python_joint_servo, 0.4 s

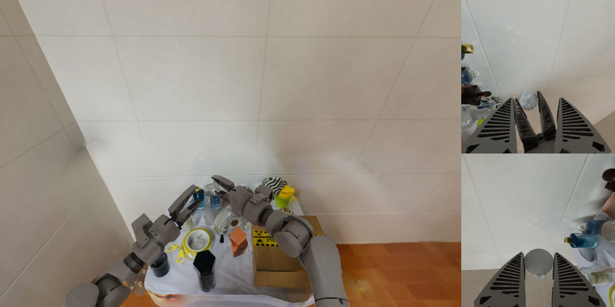R joints -61 12 0 -107 81 -46 -17, 576 79 251, 74 65 -18, -11 -15 -98, 57. L joints 65 4 -22 -89 -72 53 -44, 515 150 254, 78 -58 24, -24 7 97, 84. Base. Camera 44 26 743, 84 0 -55, 0 -100 0
right.servo_j([-1.057, 0.211, 0.005, -1.873, 1.418, -0.798, -0.292])
right.gripper.move(0.057)
left.servo_j([1.143, 0.069, -0.380, -1.558, -1.249, 0.930, -0.773])
left.gripper.move(0.084)
base.move(0.000, 0.000, 0.000)

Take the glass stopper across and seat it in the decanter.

right.servo_j([-1.052, 0.180, -0.022, -1.887, 1.381, -0.798, -0.295])
right.gripper.move(0.052)
left.servo_j([1.146, 0.068, -0.381, -1.560, -1.249, 0.933, -0.772])
left.gripper.move(0.085)
